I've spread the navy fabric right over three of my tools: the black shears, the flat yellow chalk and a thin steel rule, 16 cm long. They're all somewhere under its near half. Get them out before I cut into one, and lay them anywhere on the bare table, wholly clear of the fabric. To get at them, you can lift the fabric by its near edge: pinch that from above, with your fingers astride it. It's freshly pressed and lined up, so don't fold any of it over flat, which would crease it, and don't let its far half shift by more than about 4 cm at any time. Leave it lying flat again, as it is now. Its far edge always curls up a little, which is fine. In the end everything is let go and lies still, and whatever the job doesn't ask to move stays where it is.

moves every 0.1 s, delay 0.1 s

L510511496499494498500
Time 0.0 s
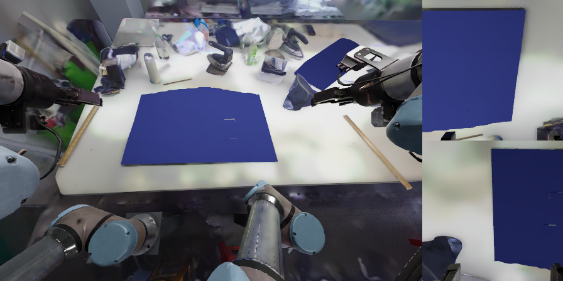C564 R591588329498589546400499498087 L409586326498587549400498499087

L521522493497488497500
L538541487495479494500
L552555482493471492500
L562567478491465491500
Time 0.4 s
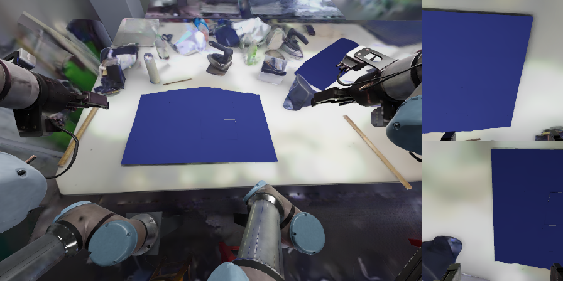C564 R591588329498589546400499498087 L413591324496588547400501490087

L569574475491461490500
L572578473490459490500
L573579472490458489500
L574580472490458489500
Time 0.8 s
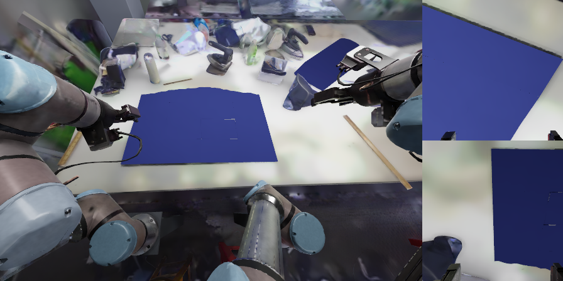C564 R591588329498589546400499498087 L429608319491592537409507460087

L575581472490457489500
L576582471490457489500
L576582471490457489500
L576582471489457489500
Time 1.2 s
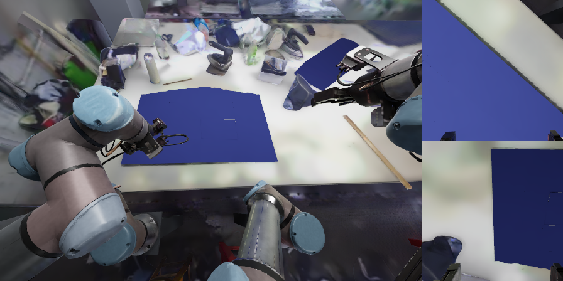C564 R591588329498589546400499498087 L447627312489596526429510430087

L576582471489457489500
L576582471489457489500
L577582471489457489500
L573577473490459489500
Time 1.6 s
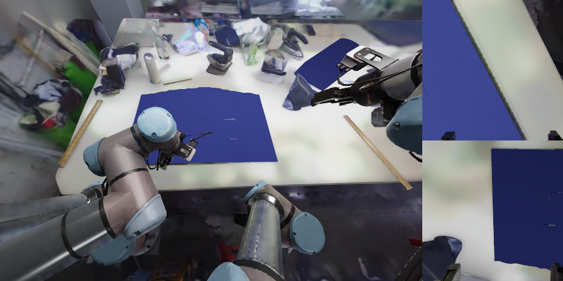C564 R591588329498589546400499498087 L466647306491599513459508409087

L569573474490462490500
L556560479492469492500
L544548483493475493500
L529532488496484496500
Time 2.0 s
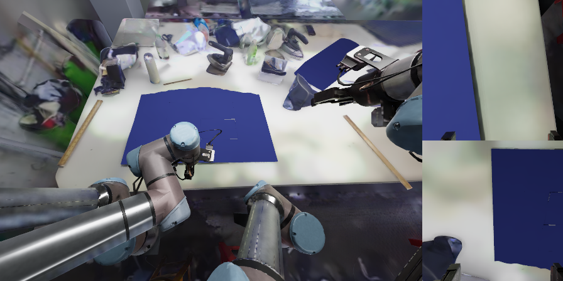C564 R591588329498589546400499498087 L482664300497600503490503401087

L518519492497490497500
L509510495498495499500
L505505498
L502503499
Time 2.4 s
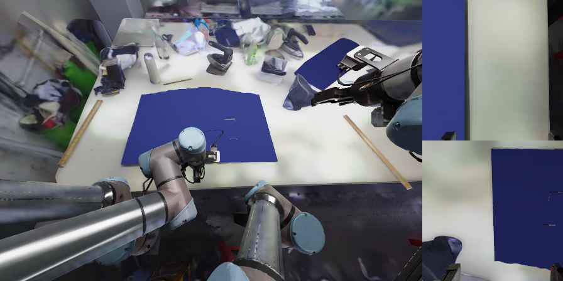C564 R591588329498589546400499498087 L488670297500600500501500400087

hold
hold
hold
hold
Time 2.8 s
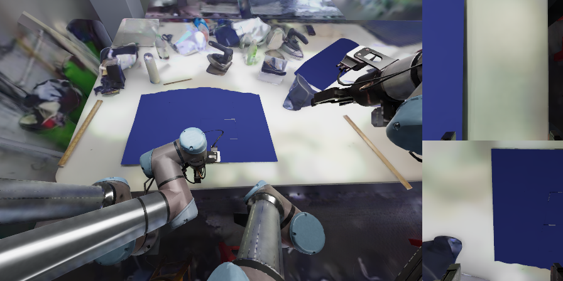C564 R591588329498589546400499498087 L488671297500600499502499400087

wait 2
L500505510501500500460
L499511520501500500460
L499518531501500500460
L498523540
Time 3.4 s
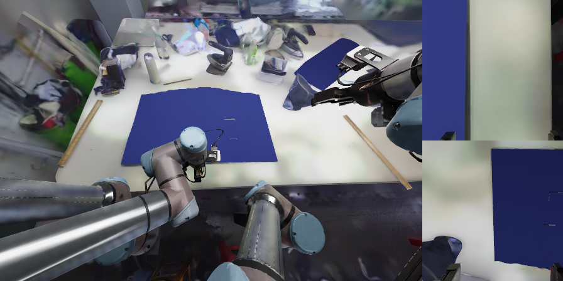C564 R591588329498589546400499498087 L488672299500600500502500400083

L498522538500500500460
L498520533500500500466
L499514523500500500480
L499509514500500500482
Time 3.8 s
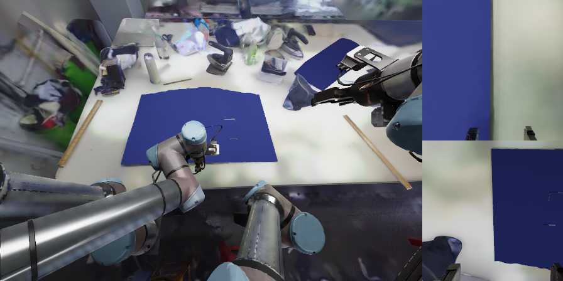C564 R591588329498589546400499498087 L488677308500600500502500400044

L499505508500500500488
L500503504
L500502502
hold
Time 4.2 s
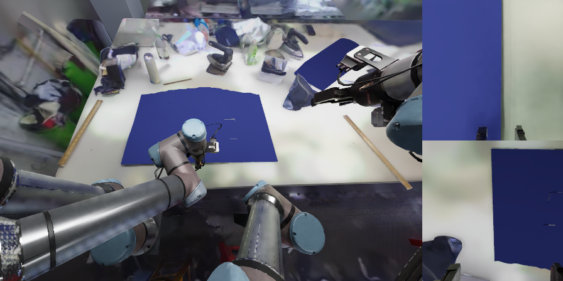C564 R591588329498589546400499498087 L488678310500600500502500400030

hold
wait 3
L500506499
L500513500
L500519500
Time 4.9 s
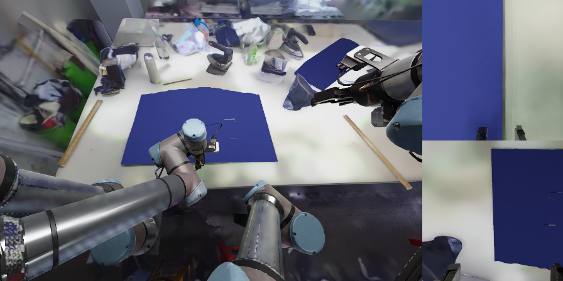C564 R591588329498589546400499498087 L488679311500600500502500400030

L499524500
L499525500
L499525500
L498519500500500500470
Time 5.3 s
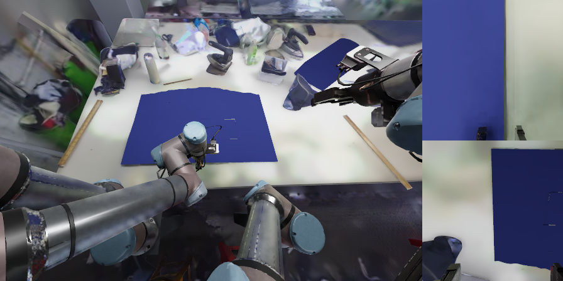C564 R591588329498589546400499498087 L488684311500600500502500400030

L498513500500500500470
L498507500500500500470
L499504499
L499502499500500500480
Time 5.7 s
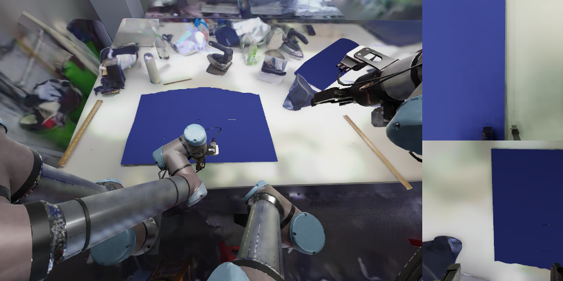C564 R591588329498589546400499498087 L488687311500600500502500400015

L499501499500500500491
L499501500500500500491
L499500500500500500491
hold
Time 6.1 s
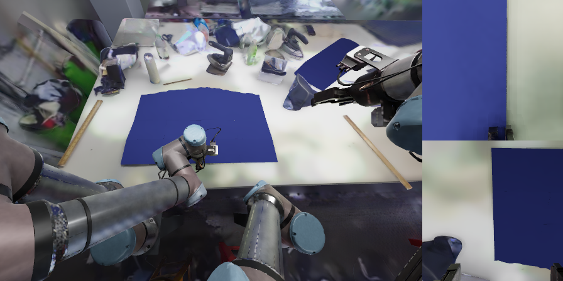C564 R591588329498589546400499498087 L488688311500600500502500400009

hold
hold
L500485502
L500471504
L501452511
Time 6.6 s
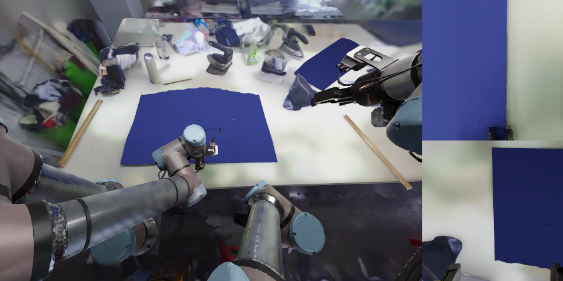C564 R591588329498589546400499498087 L487687311500600500502500400009

L501437517
L501429527
L500425535
L499425543
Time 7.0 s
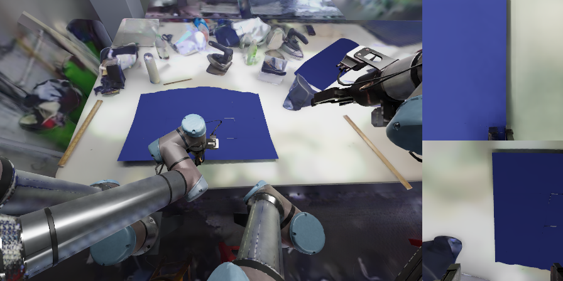C564 R591588329498589546400499498087 L487674314500600500502500400009

L499426548
L498426551
L498426552
L498428553
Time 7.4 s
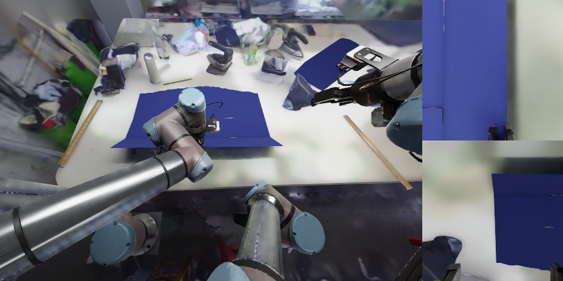C564 R591588329498589546400499498087 L487657325500600500502500400009

L498430555
L498434559
L498437562
L498441566
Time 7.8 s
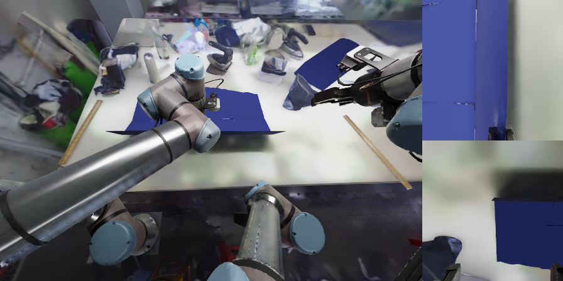C564 R591588329498589546400499498087 L487640338500600500502500400009

L498445570
L498451573
L498455576
L498462577
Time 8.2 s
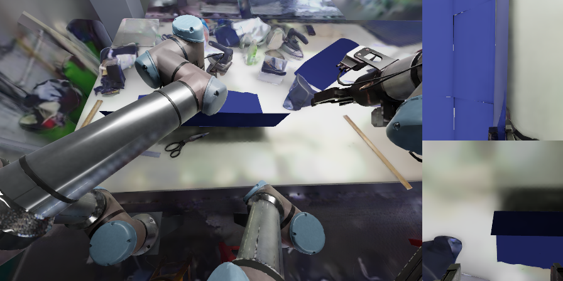C564 R591588329498589546400499498087 L487627355500600500502500400009

L498467577
L498476565
L498482554
L499489536
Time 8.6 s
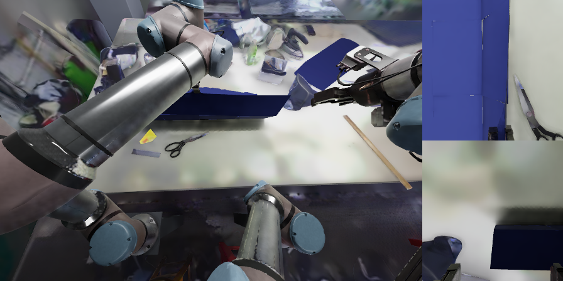C564 R591588329498589546400499498087 L486618372500600500502500400009

L499493522
L500496512
L500498506
L500499503
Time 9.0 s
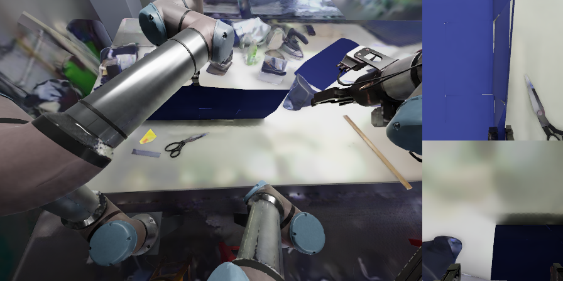C564 R591588329498589546400499498087 L486616379500600500502500400009

L500500502
hold
hold
hold
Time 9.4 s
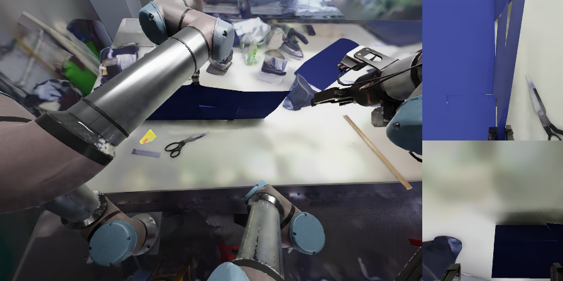C564 R591588329498589546400499498087 L486616380500600500502500400009

hold
R488509501499501500500
R475519501498502500500
R455535502496504501500
R439548502495506501500
R426557503494507501500
R418564503493508501500
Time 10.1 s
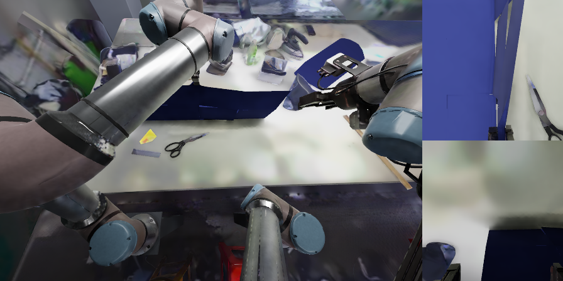C564 R582595329499590543400499500087 L486617380500600500502500400009

R414567503493508502500
R411569503493508502500
R410569503493508502500
R408569503493508501500
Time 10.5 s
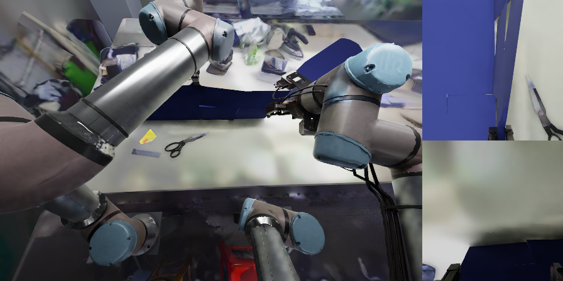C564 R562611331500593538400497507087 L486616380500600500502500400009

R407567503493508501500
R405566504492508501500
R404564505492509501500
R403562506492509501500
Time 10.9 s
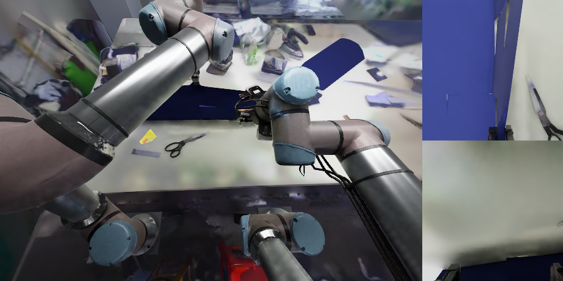C564 R540627332501595532401497514087 L486616380500600500502500400009

R401558508493509501500
R400556509493509501500
R398553510493508502500
R397551511493508502500
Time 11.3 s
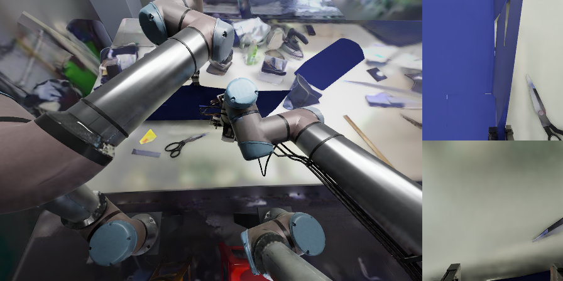C564 R517641334502597525402497522087 L486616380500600500502500400009

R396548512492508502500
R395545514492508501500
R394542515492509501500
R393540515492509501500
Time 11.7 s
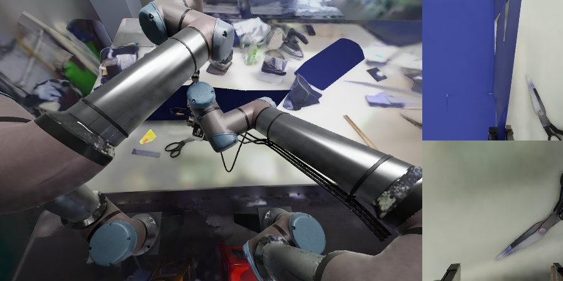C564 R492652338502598519404496528087 L486616380500600500502500400009

R392537516492509501500
R391535517492508502500
R391531519492508502500
R390529520492508502500
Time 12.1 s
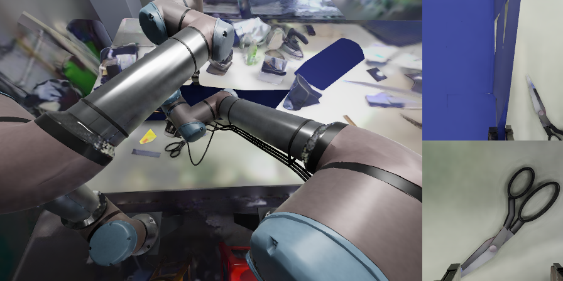C564 R466661342502599512406497535087 L486616380500600500502500400009

R390526520493508501500
R390524521493508501500
R395522520493508501500
R401520519493508501500
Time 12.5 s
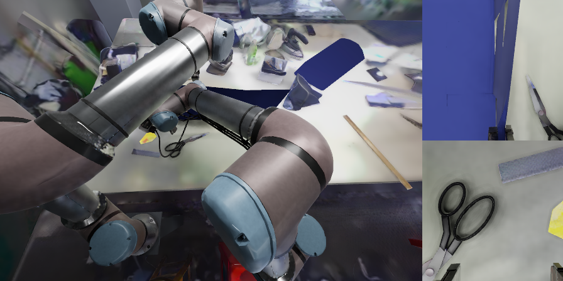C564 R440667348501600506409498542087 L486616380500600500502500400009

R419517515494506501500
R436514512495505501500
R458510507497503501500
R475506504
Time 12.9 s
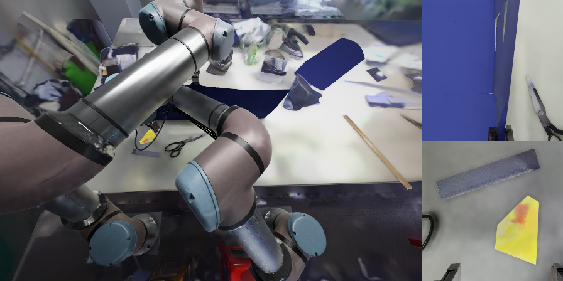C564 R420671352500600501412500547087 L486616380500600500502500400009

R487504502
R493503500
R497502500
R498502500
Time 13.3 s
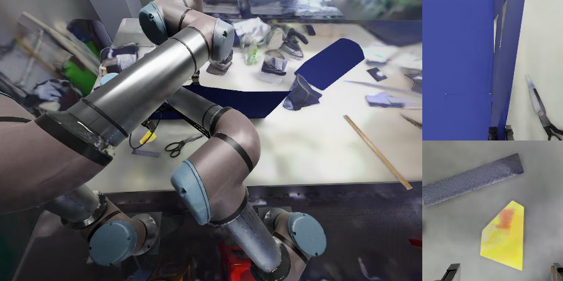C564 R415672353500600500412500548087 L486616380500600500502500400009

hold
hold
hold
hold
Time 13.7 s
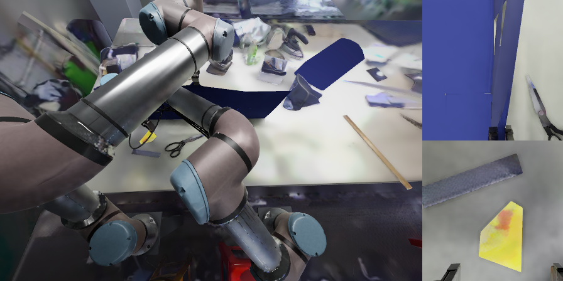C564 R415672353500600500412500548087 L486616380500600500502500400009

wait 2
R500515497500500500489
R498530494500501500489
R498542492500501499489
R497550491
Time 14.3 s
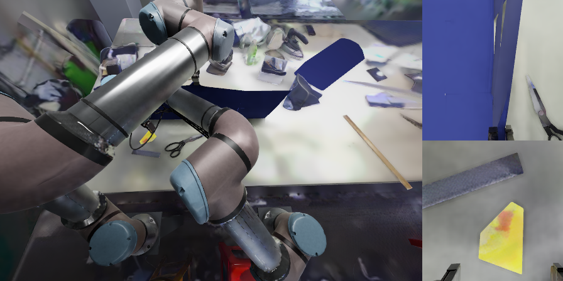C564 R414675353500600500412500548084 L486616380500600500502500400009

R498545492
R499540494
R499533496
R500528498
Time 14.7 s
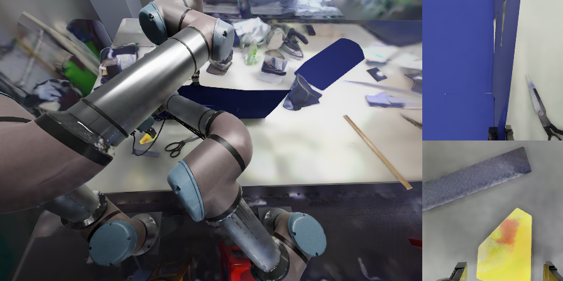C564 R414686351500600500412500548076 L486616380500600500502500400009

R500520499
R500513499
R500508499
R500504499
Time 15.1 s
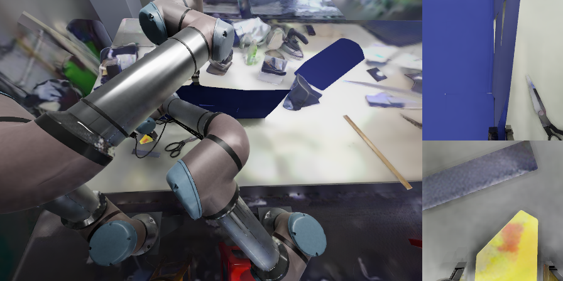C564 R414691350501600500412500548076 L486616380500600500502500400009

R500502500
hold
hold
hold
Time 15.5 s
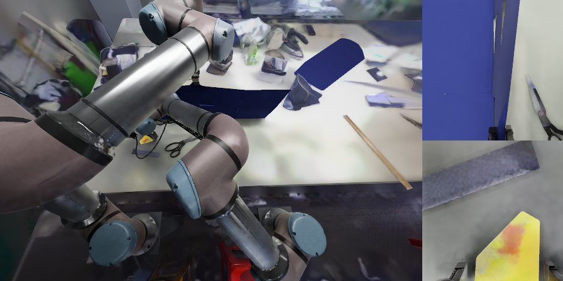C564 R414692350501600500413501548076 L486616380500600500502500400009

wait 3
R499499501
R499499501500500501492
R499499501500500501492
R499500500500500500489
R499500501500500500489
R500500500500500500490
